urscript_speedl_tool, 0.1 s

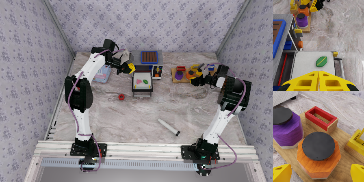R 375 849 640, -58 48 66, 75 0 66, 69. L -36 694 579, 87 50 -1, -2 1 -100, 0. Camera 906, -2 85 53, 100 2 0

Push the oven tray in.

speedl(in_tool([0.012, 0.010, 0.000, -0.01, 0.03, 0.00]), a=5) # right
rq_move(64) # right
speedl(in_tool([0.000, 0.000, 0.000, 0.00, 0.00, 0.00]), a=5) # left
rq_move(255) # left
